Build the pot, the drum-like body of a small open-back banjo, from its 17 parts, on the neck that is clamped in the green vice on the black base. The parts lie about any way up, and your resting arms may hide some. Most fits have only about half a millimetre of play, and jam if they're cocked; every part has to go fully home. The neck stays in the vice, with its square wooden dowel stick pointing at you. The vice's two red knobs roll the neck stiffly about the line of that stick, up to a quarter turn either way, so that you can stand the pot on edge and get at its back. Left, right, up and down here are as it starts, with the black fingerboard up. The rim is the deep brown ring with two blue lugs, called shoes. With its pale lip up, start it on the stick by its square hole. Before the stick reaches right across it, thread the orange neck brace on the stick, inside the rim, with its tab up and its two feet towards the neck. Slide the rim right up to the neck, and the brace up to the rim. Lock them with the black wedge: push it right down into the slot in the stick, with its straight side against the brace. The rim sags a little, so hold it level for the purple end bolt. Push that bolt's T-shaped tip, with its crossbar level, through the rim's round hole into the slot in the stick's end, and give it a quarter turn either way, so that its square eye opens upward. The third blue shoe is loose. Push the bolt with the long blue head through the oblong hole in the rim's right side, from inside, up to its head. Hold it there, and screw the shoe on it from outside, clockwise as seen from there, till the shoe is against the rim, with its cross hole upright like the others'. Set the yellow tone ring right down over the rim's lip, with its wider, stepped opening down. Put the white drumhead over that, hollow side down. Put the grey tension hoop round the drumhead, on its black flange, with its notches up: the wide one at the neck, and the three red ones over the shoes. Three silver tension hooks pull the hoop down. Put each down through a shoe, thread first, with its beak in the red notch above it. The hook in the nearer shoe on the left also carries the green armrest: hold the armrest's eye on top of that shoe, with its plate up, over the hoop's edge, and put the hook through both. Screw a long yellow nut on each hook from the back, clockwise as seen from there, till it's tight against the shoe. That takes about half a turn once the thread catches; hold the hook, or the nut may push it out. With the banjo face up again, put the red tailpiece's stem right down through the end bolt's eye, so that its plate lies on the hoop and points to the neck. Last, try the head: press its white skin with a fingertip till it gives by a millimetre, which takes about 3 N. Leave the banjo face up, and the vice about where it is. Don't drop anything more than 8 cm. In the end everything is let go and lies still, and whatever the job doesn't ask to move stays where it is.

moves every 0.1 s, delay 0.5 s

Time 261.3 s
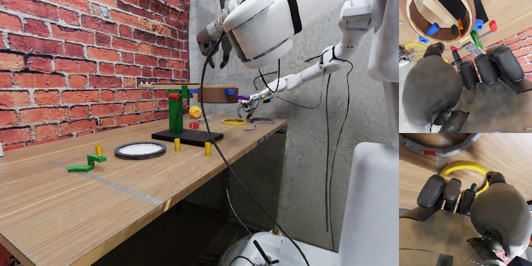C512 R566549584486596478582499443029e657471531 L517483472507596527411493546022e526477354

R499508499
R500506499
R501503500
hold
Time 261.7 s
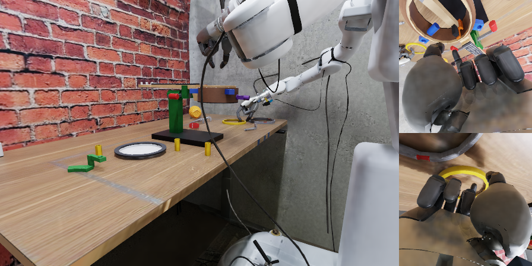C512 R566553583486596478582499443029e655473531 L517483472507596527411493546022e526477354

hold
hold
hold
R501501500
